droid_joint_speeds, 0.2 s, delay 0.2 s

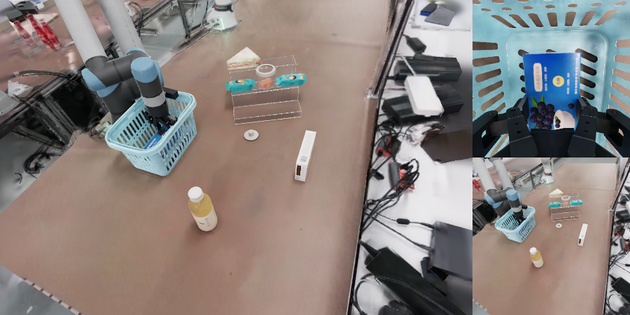R joints -219 -112 153 -127 -93 -129, 247 -48 73, -8 -1 -100, 100 0 -8, 52. Camera 875 -595 759, -33 56 -76, 91 39 -11

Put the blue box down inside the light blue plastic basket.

[0.00, 0.06, 0.03, -0.09, 0.00, 0.00, 0.58]
